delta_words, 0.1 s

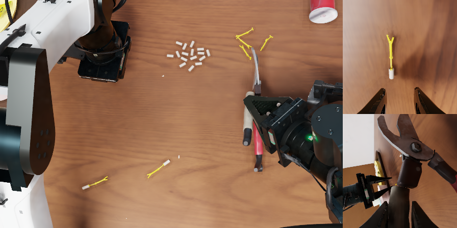R 50 782 314, -62 37 69, 20 93 -31, 20. L -184 833 416, 1 100 6, 19 -6 98, 25. Camera 868, -9 93 36, 99 10 0

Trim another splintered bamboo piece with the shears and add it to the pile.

R right 0 close 20 L left 2 down 18 near 5 tipnear 3 tipleft 1 close 1
